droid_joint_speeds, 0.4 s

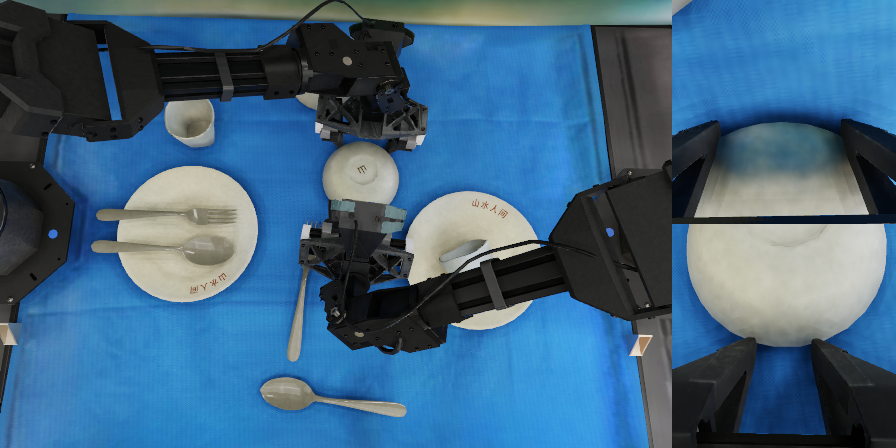R joints 16 42 1 -46 76 137, 32 -36 13, 76 -9 -64, -12 -99 -1, 29. L joints 17 47 -28 0 71 -68, 155 -50 16, 2 1 -100, -10 -99 -1, 66. Camera -137 6 678, 24 -2 -97, 1 -100 2

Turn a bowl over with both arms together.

[0.00, 0.00, 0.01, 0.00, 0.00, 0.00, 0.55, -0.03, -0.06, 0.03, 0.07, 0.01, -0.06, 0.00]
